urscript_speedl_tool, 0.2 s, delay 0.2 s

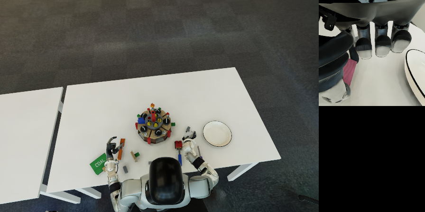R 174 1102 465, 35 94 -2, 0 -3 -100, 38, tips -14 -72 137, -15 -123 135, 2 -82 86, 16 -84 82, 28 -86 76. L -259 1005 426, 68 -15 72, -72 5 69, 49, tips 13 67 138, 10 129 135, 17 82 84, 30 83 78, 44 87 71. Camera 1121, -2 83 56, 100 2 0

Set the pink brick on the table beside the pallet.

speedl(in_tool([-0.003, -0.001, 0.013, 0.00, 0.01, 0.04]), a=5) # right
rq_move(255) # right
set_thumb([0.000, 0.000, 0.000]) # right
set_index([0.000, 0.000, 0.000]) # right
set_middle([0.000, 0.000, 0.000]) # right
set_ring([0.000, 0.000, 0.000]) # right
set_little([0.000, 0.000, 0.000]) # right
speedl(in_tool([0.000, 0.000, 0.000, 0.00, 0.00, 0.00]), a=5) # left
rq_move(97) # left
set_thumb([0.000, 0.000, 0.000]) # left
set_index([0.000, 0.000, 0.000]) # left
set_middle([0.000, 0.000, 0.000]) # left
set_ring([0.000, 0.000, 0.000]) # left
set_little([0.000, 0.000, 0.000]) # left
